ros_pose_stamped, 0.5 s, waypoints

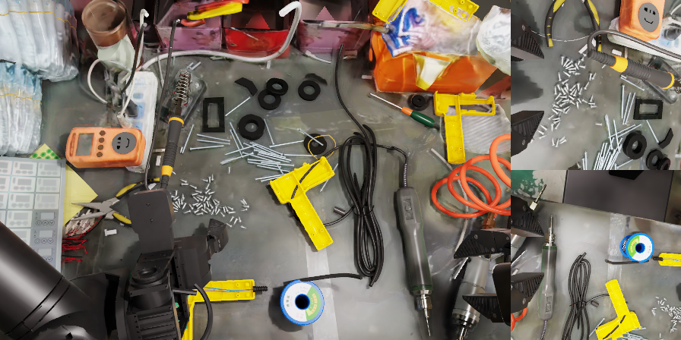R 239 -243 205, 6 20 -98, 98 16 10, 44. L 313 135 46, 50 5 -87, 17 -98 4, 63. Camera 161 22 749, 35 2 -94, 5 -100 0
right_pose: {position: {x: 0.2392, y: -0.2432, z: 0.2050}, orientation: {x: -0.642, y: -0.759, z: -0.099, w: 0.041}}
right_gripper: {position: 0.0444}
left_pose: {position: {x: 0.3130, y: 0.1351, z: 0.0455}, orientation: {x: -0.962, y: -0.090, z: -0.260, w: 0.002}}
left_gripper: {position: 0.0635}

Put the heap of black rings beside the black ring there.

right_pose: {position: {x: 0.2391, y: -0.2433, z: 0.2050}, orientation: {x: -0.642, y: -0.759, z: -0.099, w: 0.041}}
right_gripper: {position: 0.0441}
left_pose: {position: {x: 0.4292, y: 0.0478, z: 0.0550}, orientation: {x: -0.916, y: 0.022, z: -0.395, w: -0.065}}
left_gripper: {position: 0.0640}
